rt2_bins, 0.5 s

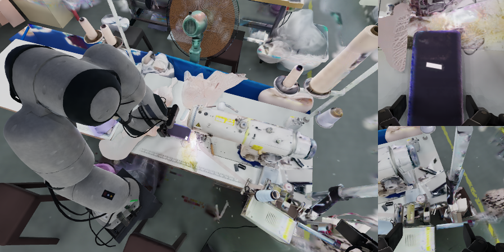R 349 -354 397, 48 2 -88, 2 -100 -1, 89. L 396 349 7, 12 -32 -94, -94 -34 0, 89. Camera 134 23 920, 34 26 -91, 61 -79 0

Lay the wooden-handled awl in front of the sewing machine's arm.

0 128 128 128 128 128 128 0 120 136 189 132 133 117 0
